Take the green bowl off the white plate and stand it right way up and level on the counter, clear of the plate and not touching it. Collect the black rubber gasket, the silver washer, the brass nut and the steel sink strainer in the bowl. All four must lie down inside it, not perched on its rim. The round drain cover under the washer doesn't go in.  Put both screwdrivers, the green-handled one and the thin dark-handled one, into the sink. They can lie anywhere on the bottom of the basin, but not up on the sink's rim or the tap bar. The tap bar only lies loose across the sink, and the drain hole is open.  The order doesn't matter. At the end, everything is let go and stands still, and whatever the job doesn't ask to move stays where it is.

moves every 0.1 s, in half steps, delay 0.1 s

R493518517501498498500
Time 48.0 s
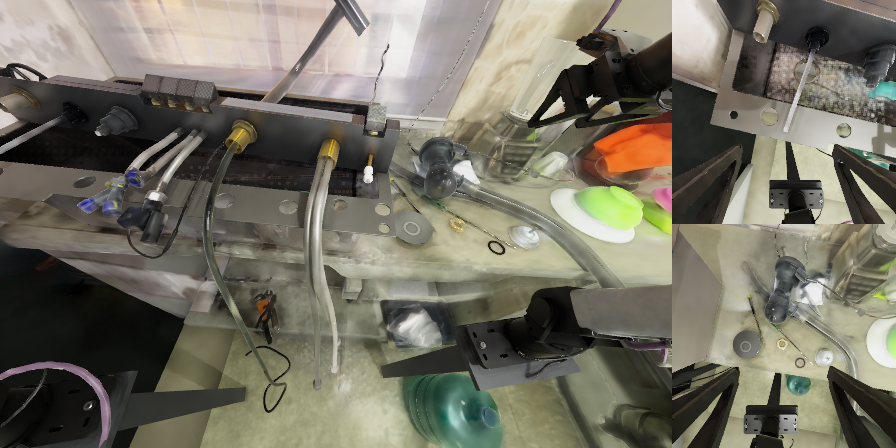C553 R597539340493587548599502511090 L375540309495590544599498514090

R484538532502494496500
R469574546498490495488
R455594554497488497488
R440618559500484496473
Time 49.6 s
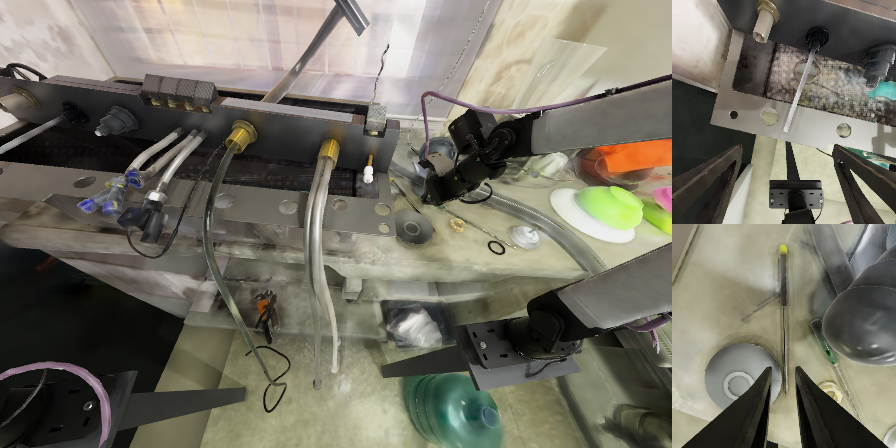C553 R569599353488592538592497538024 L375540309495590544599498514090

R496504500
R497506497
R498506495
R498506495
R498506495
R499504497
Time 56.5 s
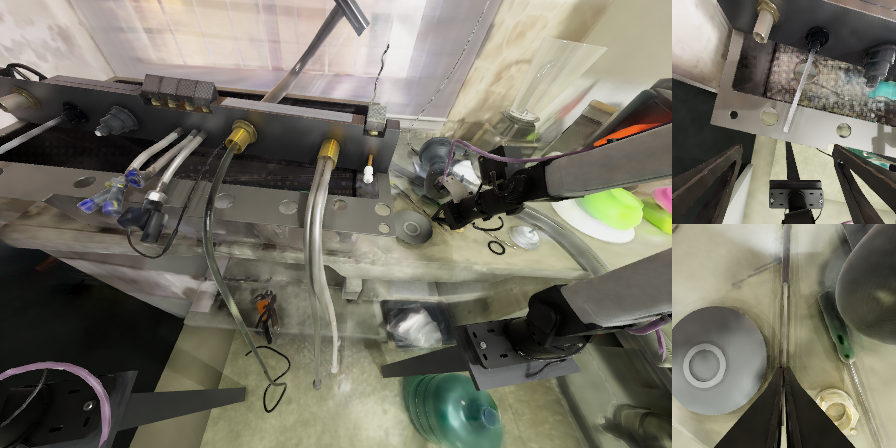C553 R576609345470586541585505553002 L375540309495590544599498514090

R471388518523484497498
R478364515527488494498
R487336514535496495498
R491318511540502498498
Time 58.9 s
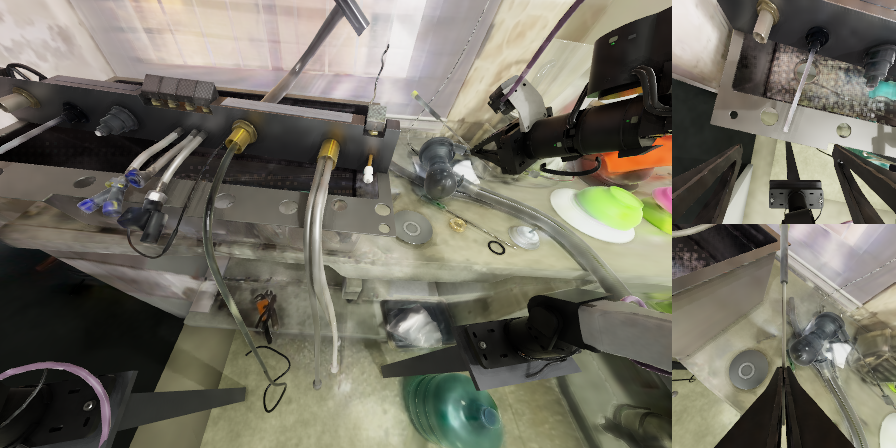C553 R571555344469564570581479555002 L375540309495590544599498514090

hold
R500490496500498496498
R500478489500496489498
R478466501500480474498
R454466511498464460498
R419472537495454450498
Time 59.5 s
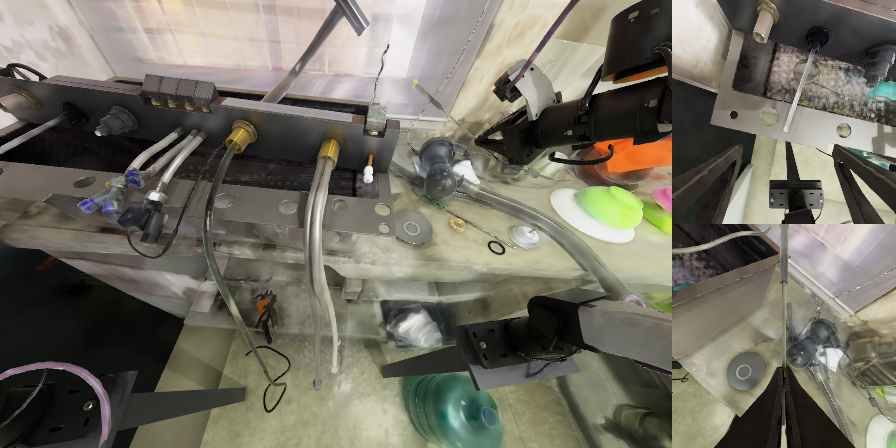C553 R567545345468562571574469560002 L375540309495590544599498514090

R400480555493450445498
R387498569492454442498
R387508575497458442498
R395522572500464444498
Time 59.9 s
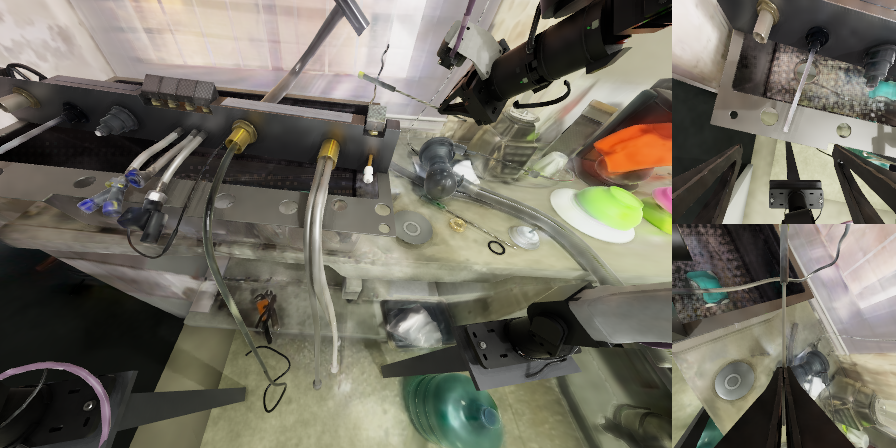C553 R545540359466571562545454577002 L375540309495590544599498514090

R403536569500468444498
R421550557498474449498
R434556548496480453498
R448558534496484459498
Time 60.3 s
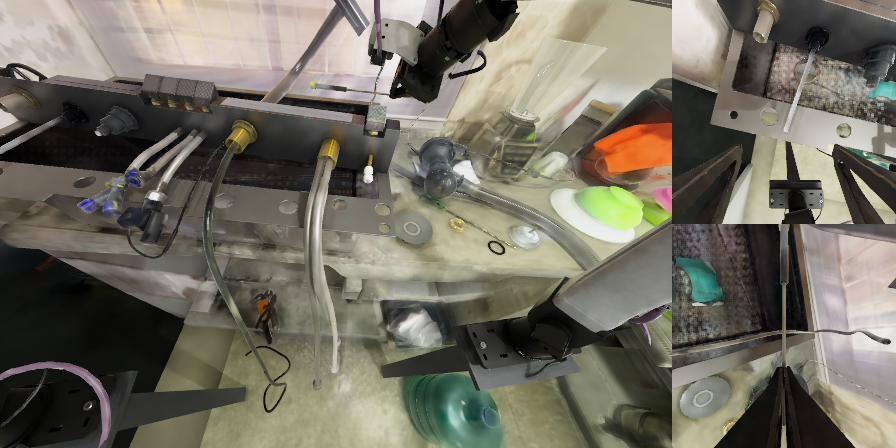C553 R526543371471575559521445581002 L375540309495590544599498514090

R455556528498488464498
R455558524496488470498
R452560525497490472498
R448562525494492478498
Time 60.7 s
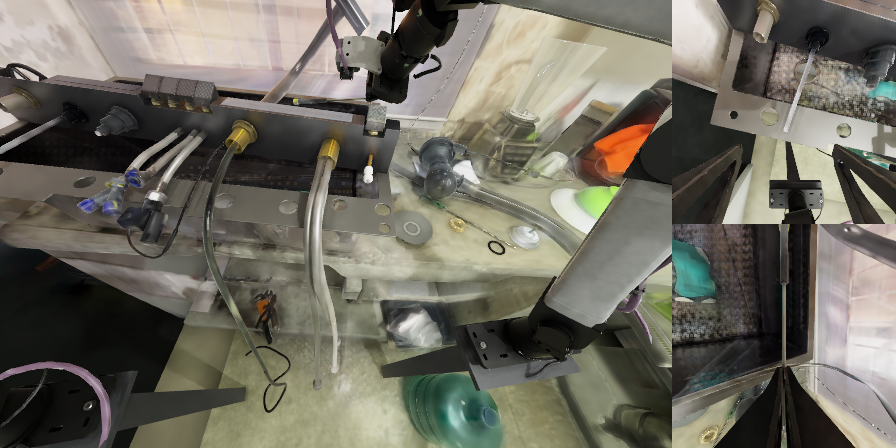C553 R516547377475577559508441580002 L375540309495590544599498514090

R447566521493494480498
R448568519490498487498
R449570517490502493498
R449580513486502498498
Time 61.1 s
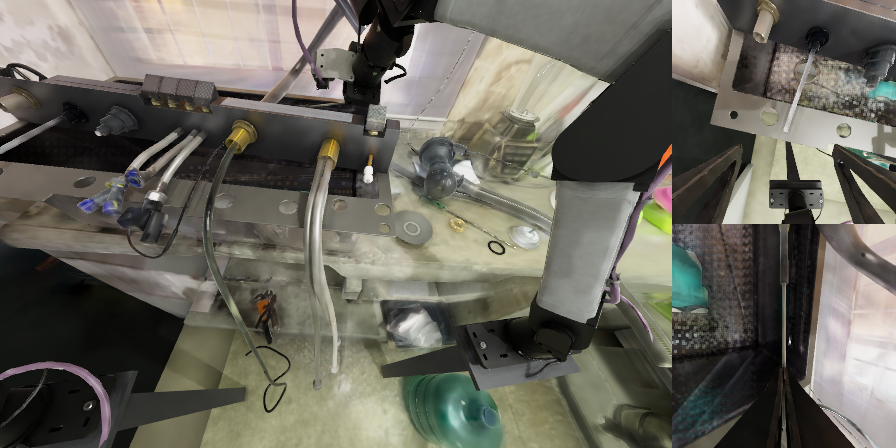C553 R506553383475577559503440580002 L375540309495590544599498514090

R445588507480502502498
R453594504478502501498
R461600500476500500498
R488606503473500497498
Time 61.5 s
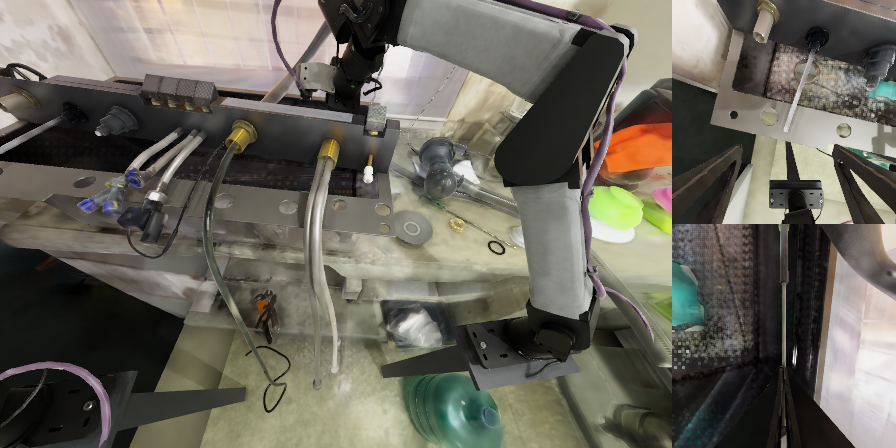C553 R498562386473579556505443582002 L375540309495590544599498514090

R506606511474500495498
R517608512474498491498
R521610511474496489498
R523610512476498490498
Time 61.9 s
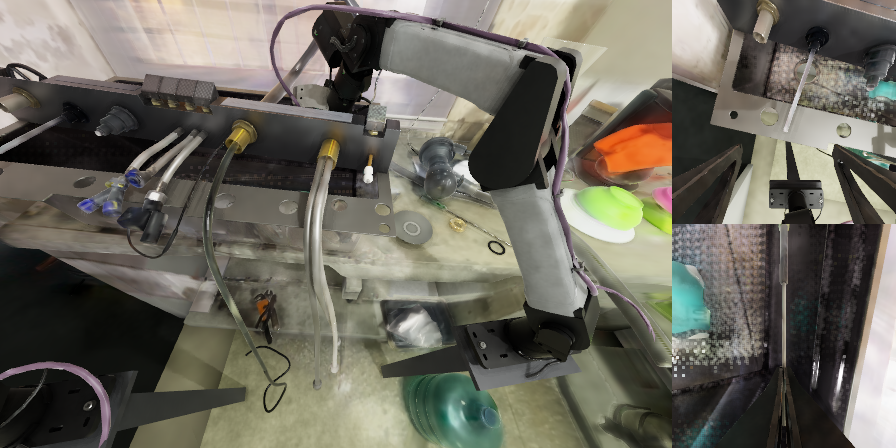C553 R497573389473583549503450587002 L375540309495590544599498514090

R519610506478498490498
R514602502479500493498
R510598502483502495498
R512602498481506494498
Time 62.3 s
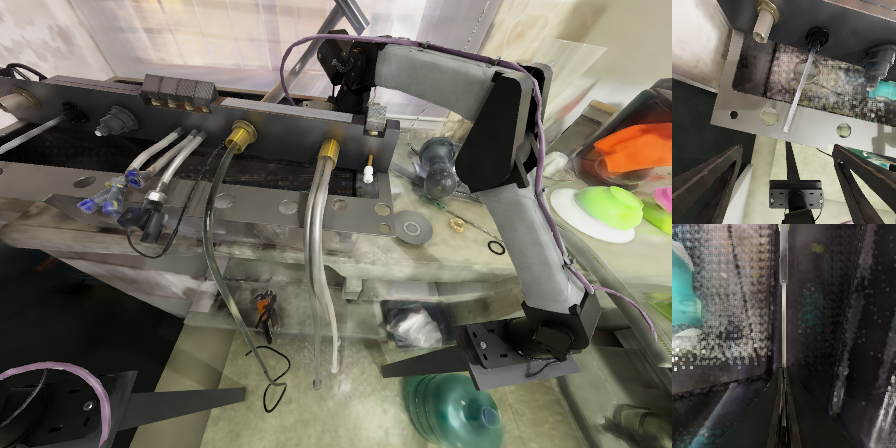C553 R498582391473585545502454589002 L375540309495590544599498514090

R517606496479508493498
R516596489479510493498
R515580485482510492498
R512562481484508491498
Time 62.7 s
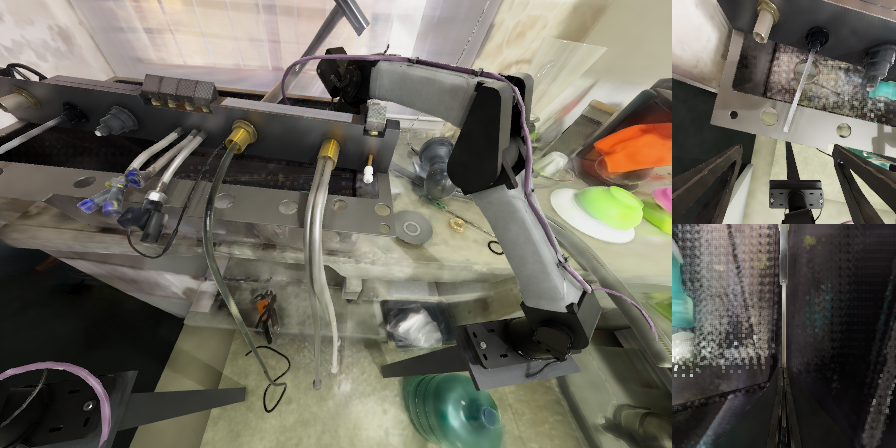C553 R499589392475587542504457590002 L375540309495590544599498514090

R509552480487506490498
R510552482487506490498
R513552484487506490498
R515550485487506490498
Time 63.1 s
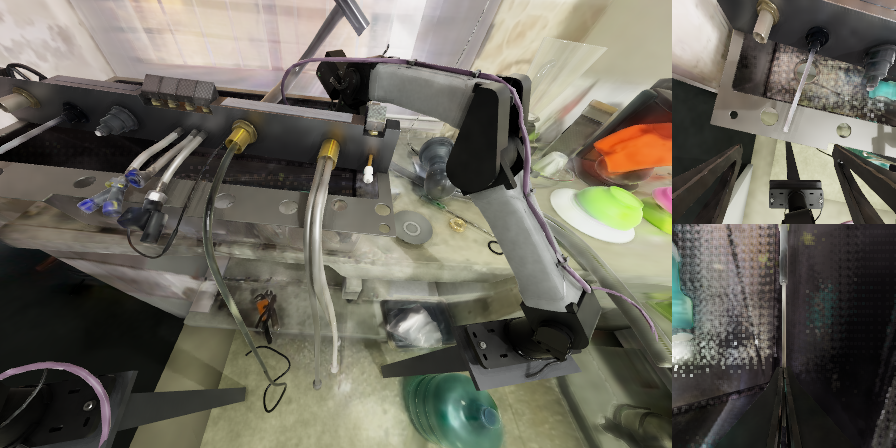C553 R499590392475587542505458590002 L375540309495590544599498514090

R515548485489506491498
R513546484489504491498
R515546485489504491498
R513546484489504491498
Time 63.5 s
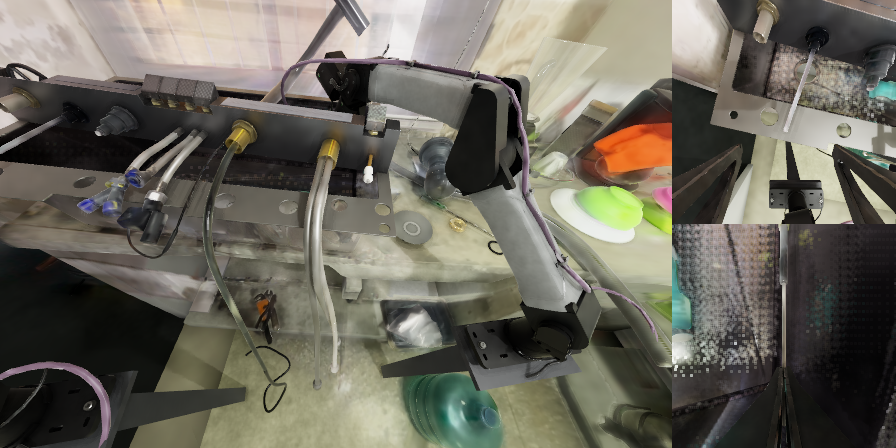C553 R499590392476587542505458590002 L375540309495590544599498514090

R512542483489504491498
R510530487492502494498
R504512491
R499496497
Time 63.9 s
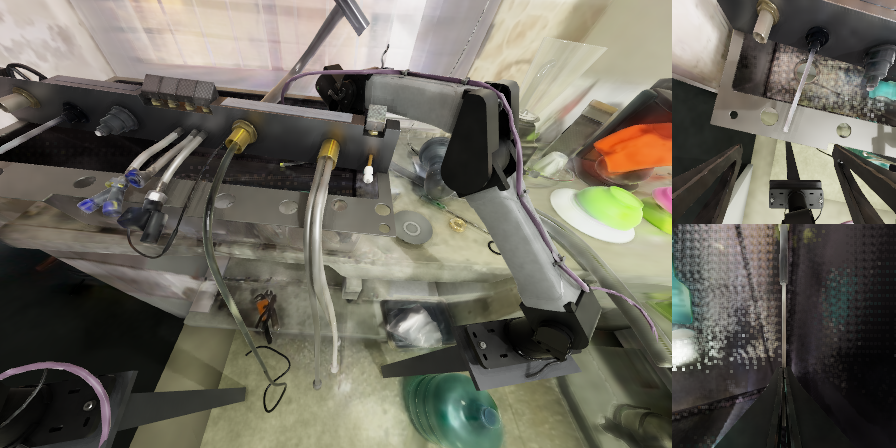C553 R501596390480590538506462592002 L375540309495590544599498514090

R499494497
R499494497
R499494497
R499494497
R501494498
R501494498
R501494498
R501494498501498498524
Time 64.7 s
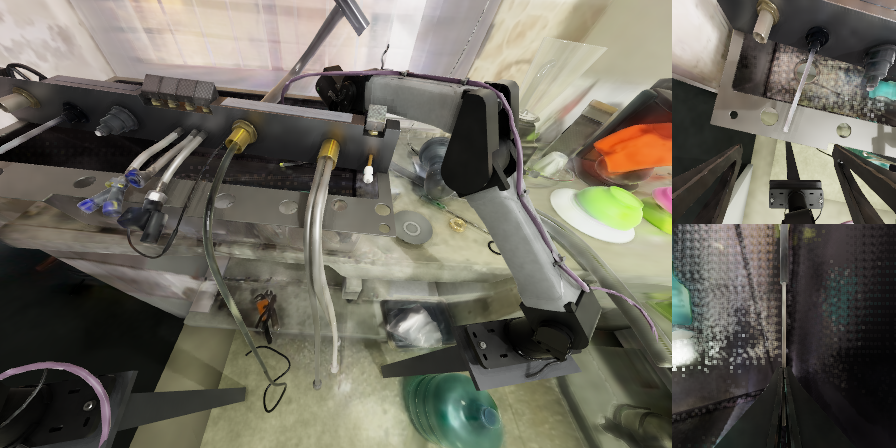C553 R501597390480590538506462592002 L375540309495590544599498514090

R501494498501500498524
R500492500500498500517
R496488505
R495488507
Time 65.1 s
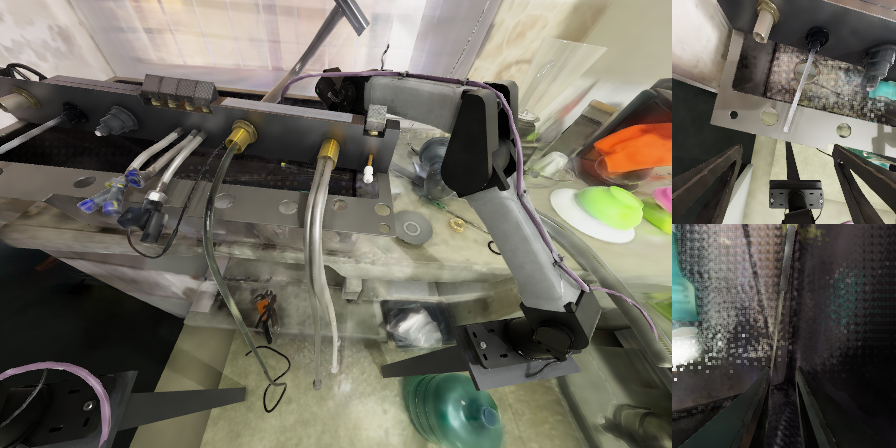C553 R501598389481591536505464593025 L375540309495590544599498514090

R496486509
R496486509
R496486509
R497490507
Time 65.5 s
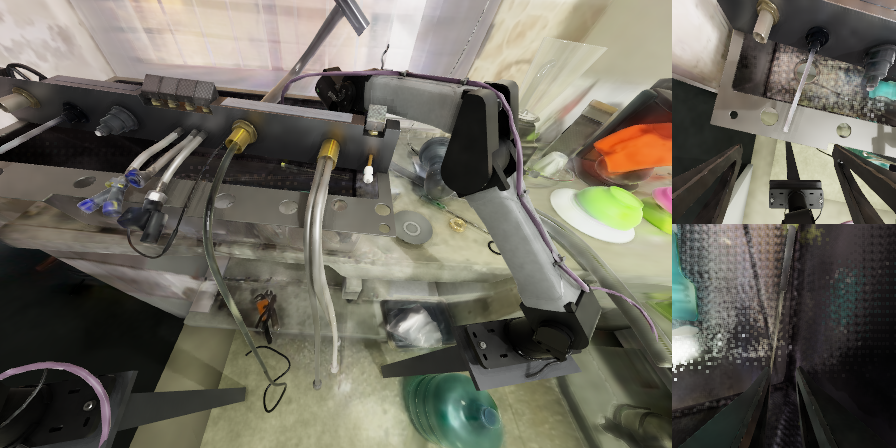C553 R501597389480591537505463593025 L375540309495590544599498514090

R498494506
R498496504
R500498504
hold
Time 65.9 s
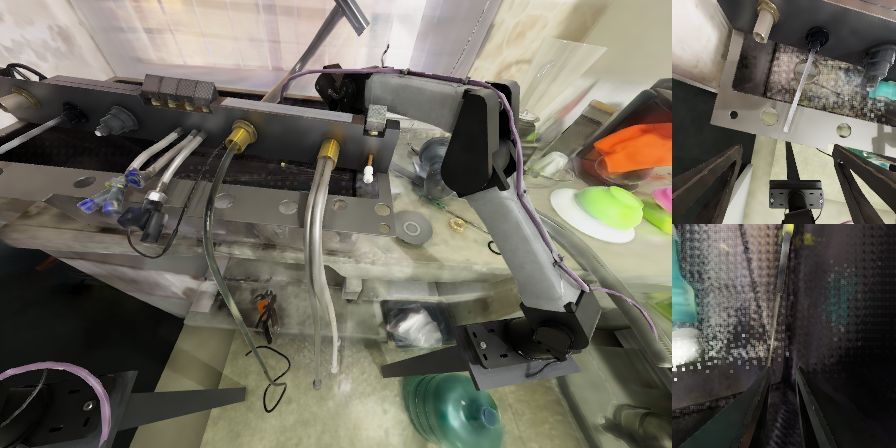C553 R501596390480590538505463593025 L375540309495590544599498514090

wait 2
R495460502509504504500
R491420500517506507500
R488402497520506509500
R481396488520506509500
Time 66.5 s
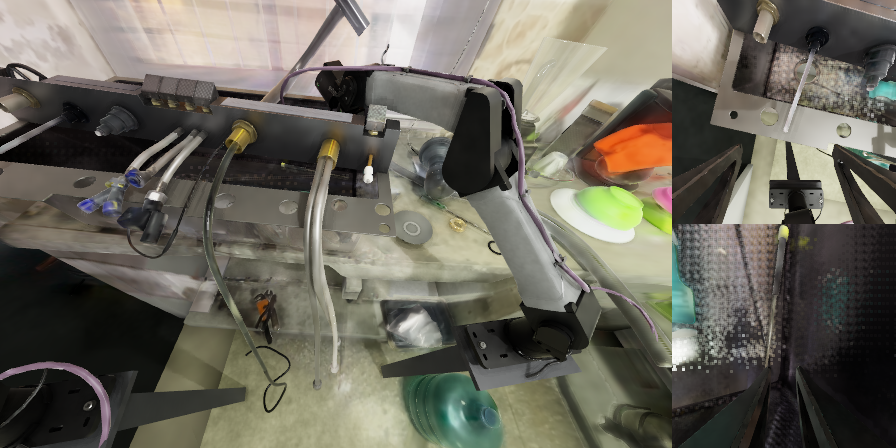C553 R500590390479588541506459591025 L375540309495590544599498514090

R481408483518508508500
R484428482514510508500
R493442486512512507500
R500444489512514507500
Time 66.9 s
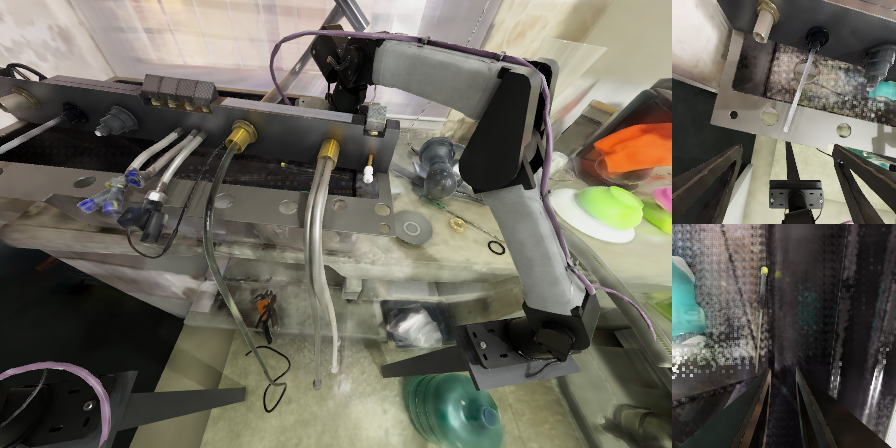C553 R497576388475583550509451587025 L375540309495590544599498514090

R504430491514516508500
R502414490517516512500
R505404485518518514500
R508402482520518515500
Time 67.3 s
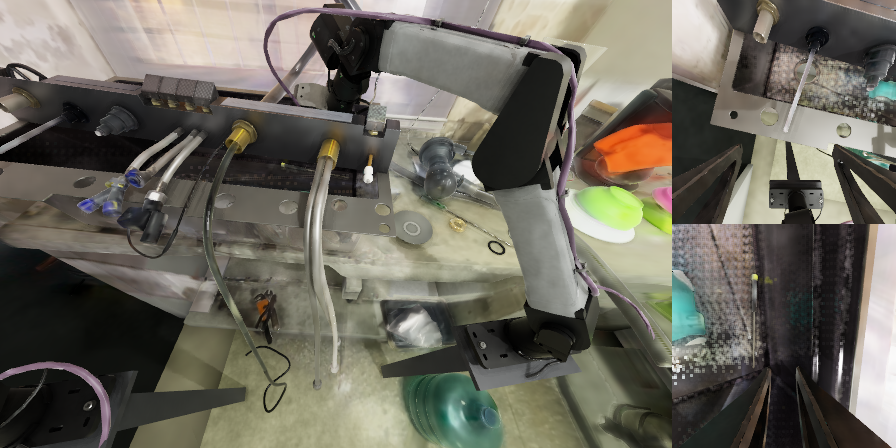C553 R497566387475579556515446583025 L375540309495590544599498514090

R517404481517520516500
R524410484517520516500
R542416490515522515500
R557422494514522513500
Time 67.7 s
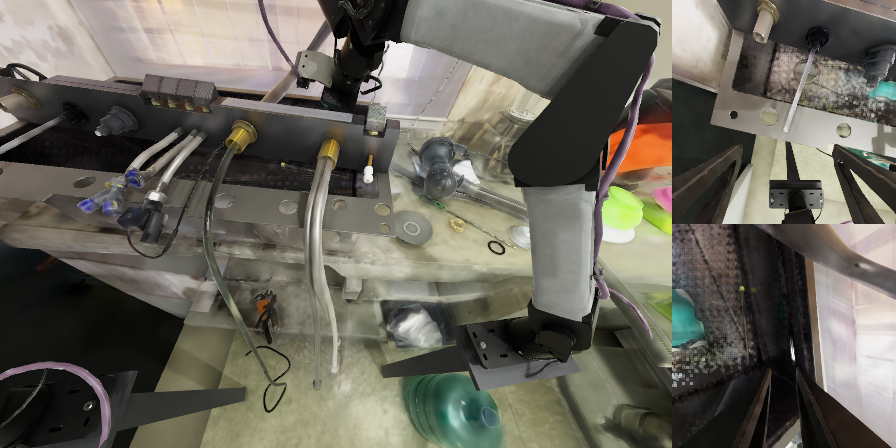C553 R501552384475573564525441577025 L375540309495590544599498514090

R573426497515524511500
R585428500515524511500
R596438500512524507500
R598446501511522505500
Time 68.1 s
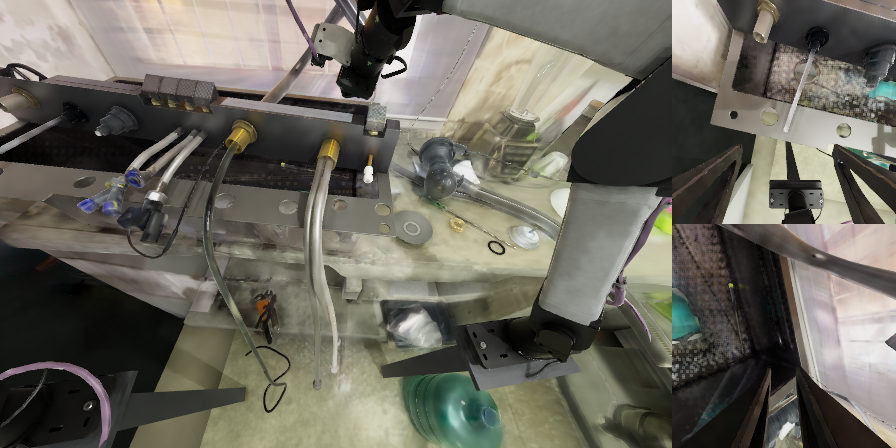C553 R512542382478568570532438571025 L375540309495590544599498514090

R590460498510518502500
R586474493508514497500
R591486496507514494500
R597492498507514494500
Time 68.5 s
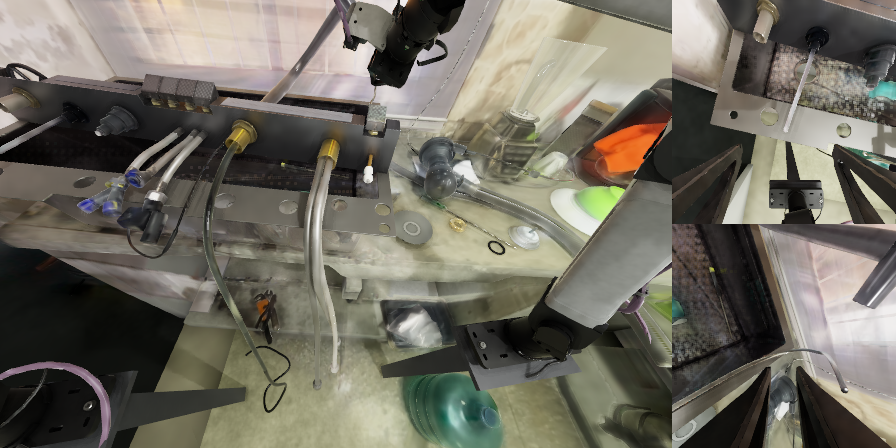C553 R526537380483567573537436567025 L375540309495590544599498514090

R614502499506516492500
R625506497506518492500
R632510498507520490500
R632514498507522490500
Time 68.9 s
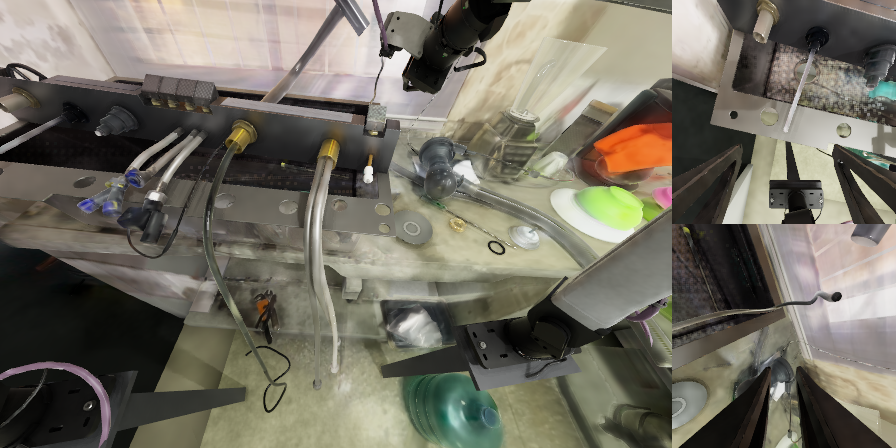C553 R545539378493567574540434564025 L375540309495590544599498514090

R647526498506524487500
R667536496505528485500
R687546491503532482500
R692546489503536482500
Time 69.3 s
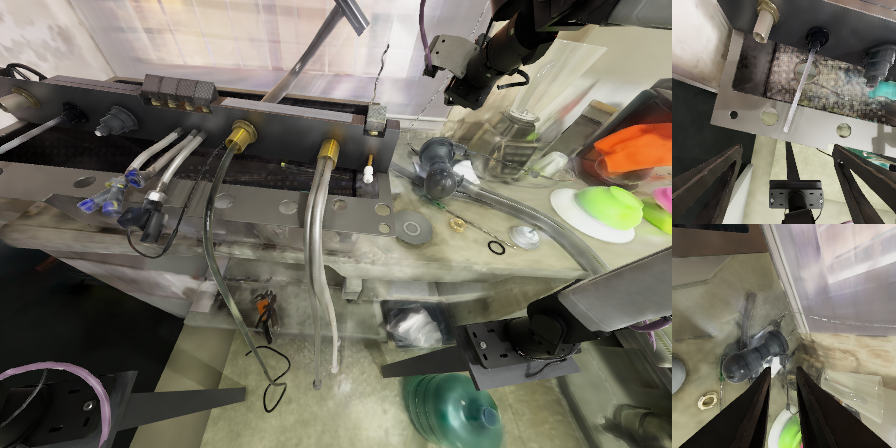C553 R573545376509568573544432558025 L375540309495590544599498514090

R692548485504536480510
R690548484504536480510
R692550479502536479516
R693546477502538479512
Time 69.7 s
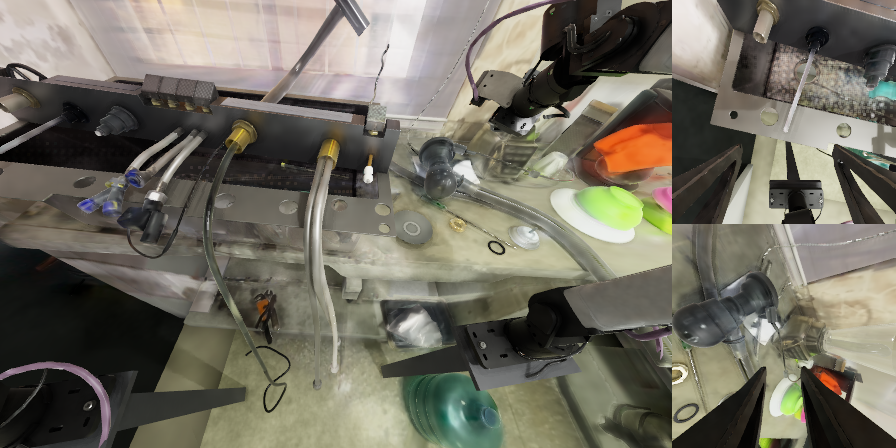C553 R605555372530568566550429550040 L375540309495590544599498514090

R693564472500536480518
R691582471495534482512
R687582465495532482517
R683580466496528485512
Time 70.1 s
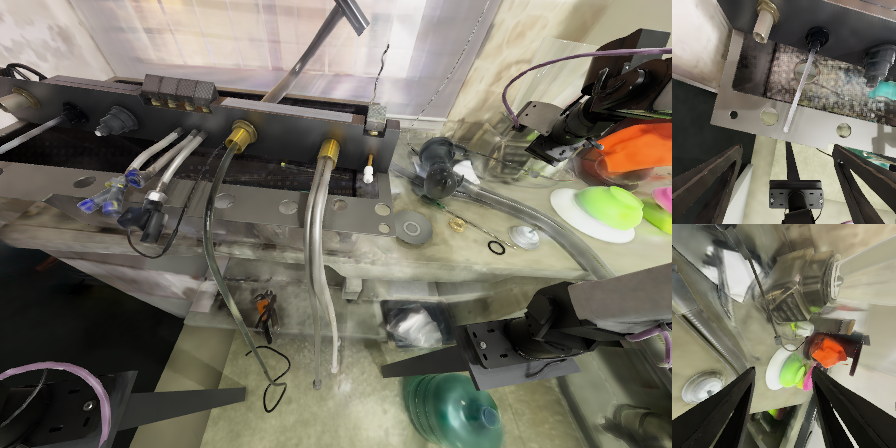C553 R638566365550567555555426540063 L375540309495590544599498514090

R678572455497526486518
R679564449502526486512
R669560447502526486515
R659558445501524487510
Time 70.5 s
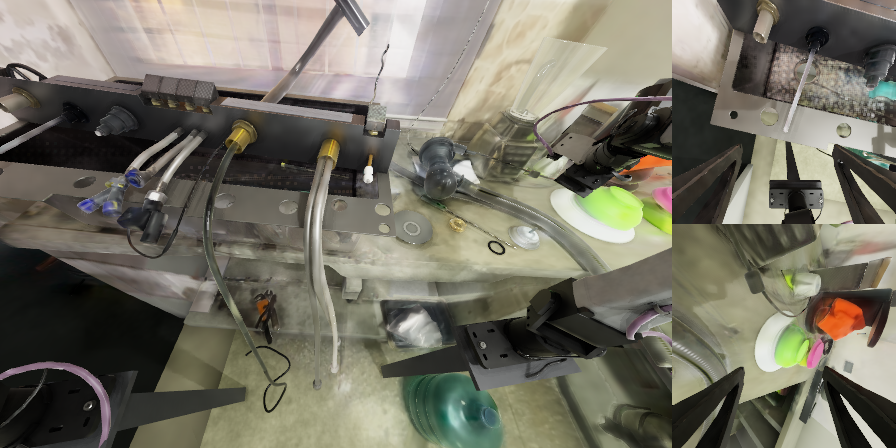C553 R669577354564565542557424531084 L375540309495590544599498514090

R626550454502518490505
R603540464504514491500
R572526479506508492500
R556520487506506492500
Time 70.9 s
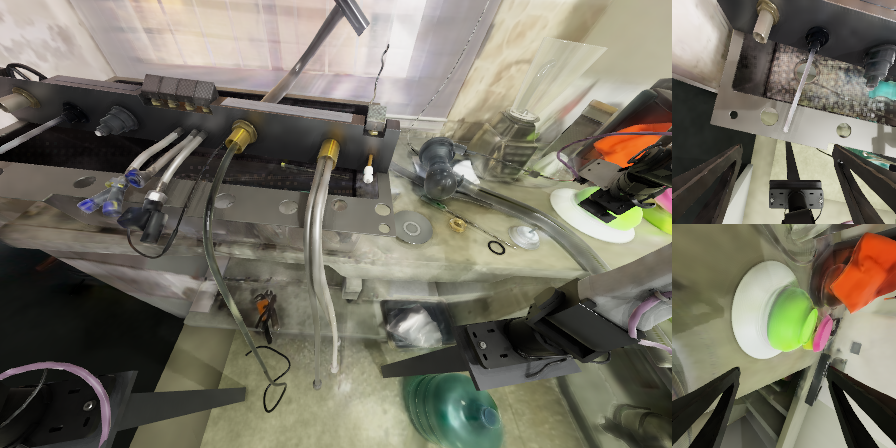C553 R687585344570564533558423526089 L375540309495590544599498514090

R534512497505502493500
R521506502
R513506506
R508508506
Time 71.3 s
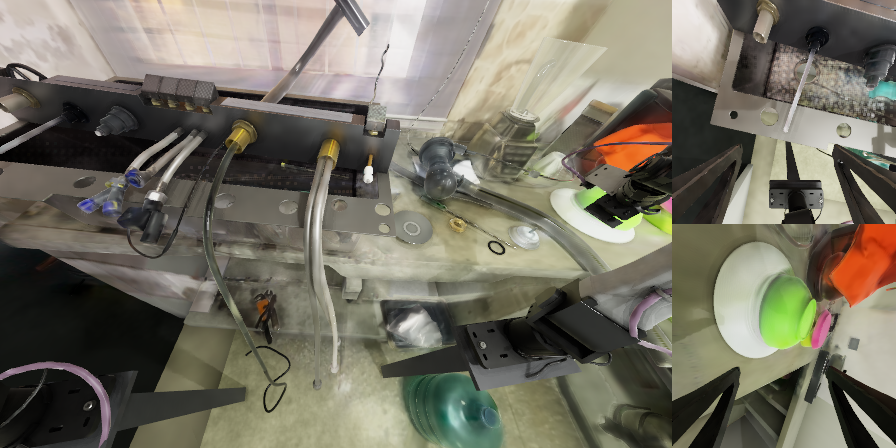C553 R690585343571562533557421524089 L375540309495590544599498514090

R507510503
R507510503
R506510502
R504506500
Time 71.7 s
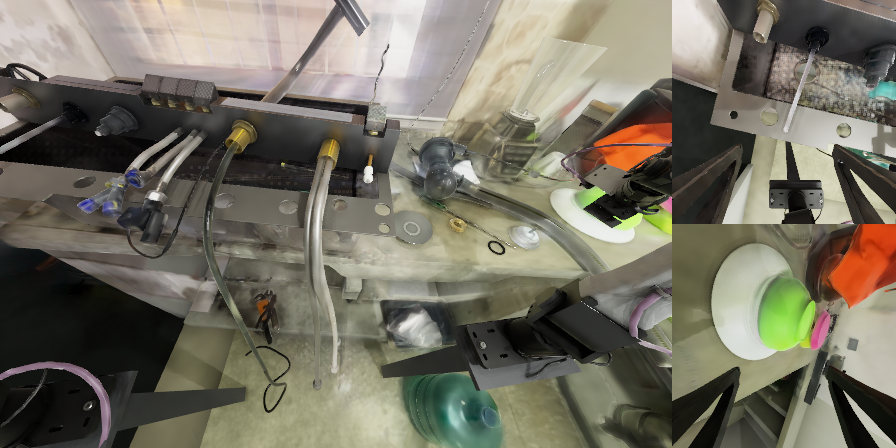C553 R690587344571561534556421524089 L375540309495590544599498514090

hold
R502496501
hold
hold
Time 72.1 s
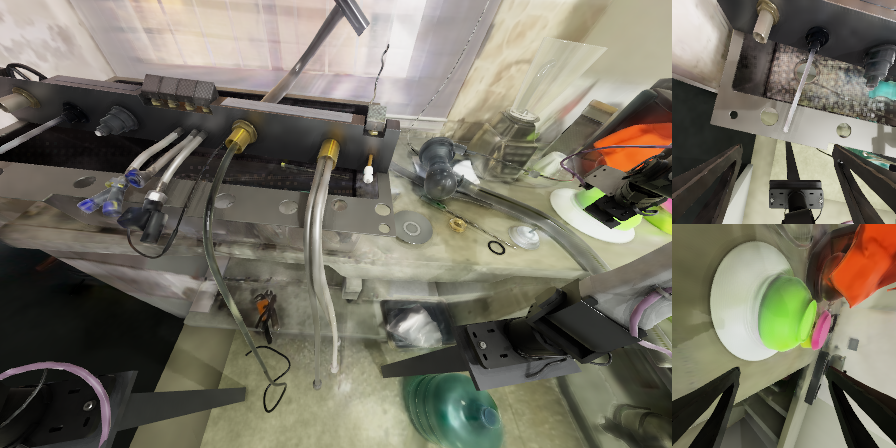C553 R691587344572561534556421524089 L375540309495590544599498514090

hold
R514508502500512500500
R529516504503526499500
R543540521503532499500
R549560532502534501500
R541564531496526505500
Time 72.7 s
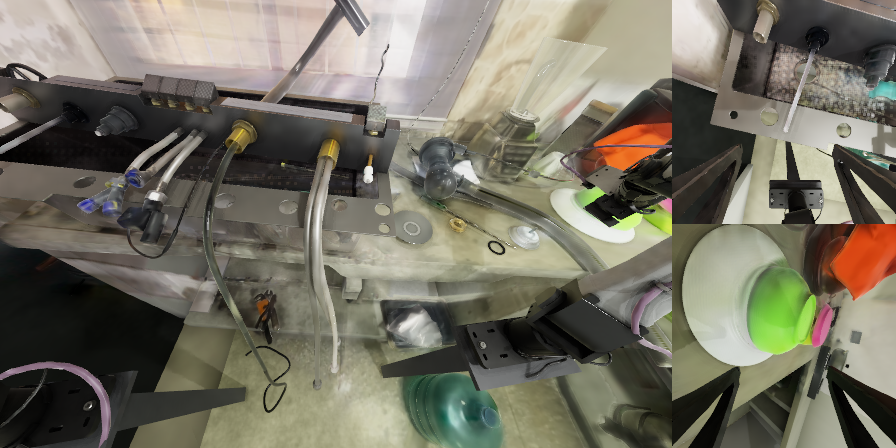C553 R699591346575561526558421517089 L375540309495590544599498514090

R529558523492518508500
R523536508493510510500
R522524501496506514500
R519518497495504515500
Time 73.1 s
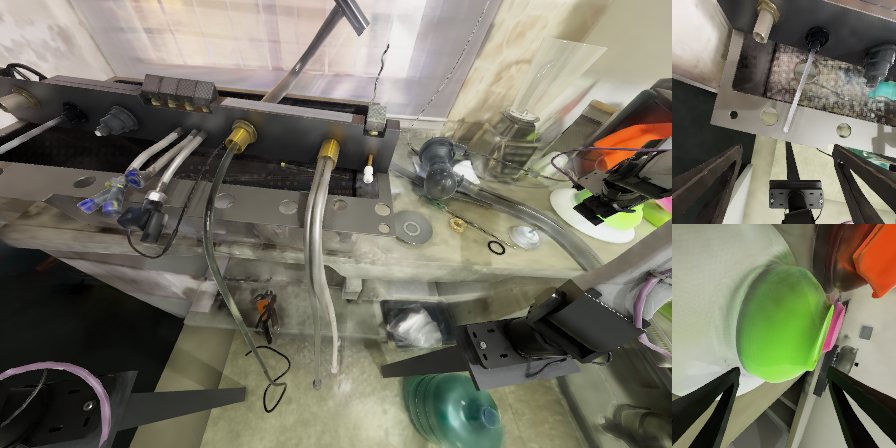C553 R704597352575563522561422516089 L375540309495590544599498514090

R516518498497504518500
R515518496495504517500
R511522496495504517500
R502522501495504517500
